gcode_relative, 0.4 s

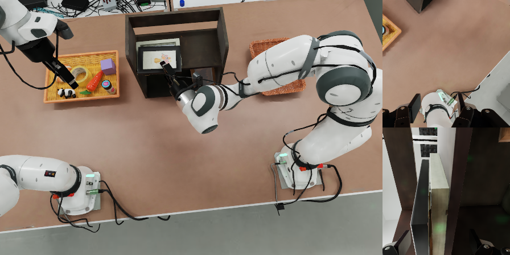R 403 59 268, 89 44 -14, -13 -6 -99, 87. L 256 348 472, -27 -16 -95, -67 -68 30, 58. Camera -145 -13 1113, 30 -2 -95, -11 -99 -1

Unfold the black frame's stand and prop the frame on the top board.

T1 G91 G1 X-9.2 Y-18.0 Z-0.4 A0.4 B-1.0 C-1.4 S86.2
T2 G91 G1 X-0.2 Y0.0 Z0.3 A0.0 B0.0 C0.0 S57.7
